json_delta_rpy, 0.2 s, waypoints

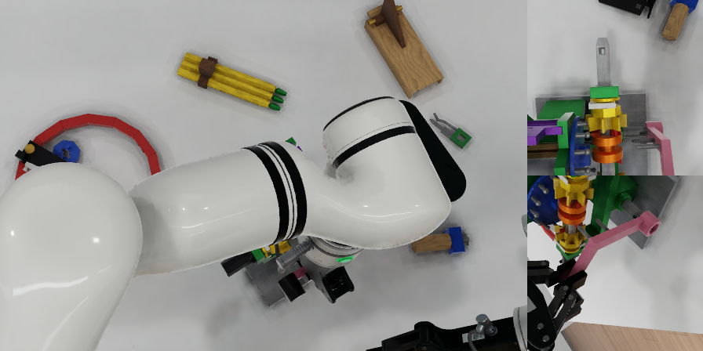R 182 -62 130, -7 86 -50, -46 -47 -75, 30. L 285 5 136, -4 9 -99, -90 -44 0, 8. Camera 165 64 935, 27 -3 -96, -11 -99 0

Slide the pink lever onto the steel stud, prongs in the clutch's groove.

{"right": {"position": {"x": 0.0, "y": -0.1, "z": -0.1}, "rotation": {"roll": 0.0, "pitch": 0.0, "yaw": -0.1}, "grip": 0.50}, "left": {"position": {"x": 4.6, "y": 2.4, "z": 0.0}, "rotation": {"roll": -0.1, "pitch": 0.1, "yaw": 0.1}, "grip": 0.00}}
